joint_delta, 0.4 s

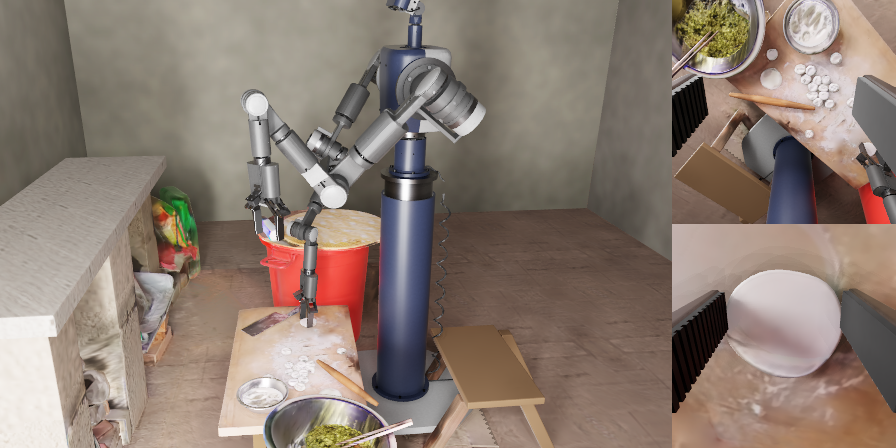R joints -57 109 6 -13 44 41 31, 343 -59 15, 8 3 -100, 31 -95 -1, 61. L joints -130 -105 89 -103 23 144 -32, 456 418 535, -5 2 -100, 66 -75 -5, 74. Camera 439 1839 1084, -10 -93 -34, -99 11 0

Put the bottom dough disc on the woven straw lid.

R502485477468502510516497
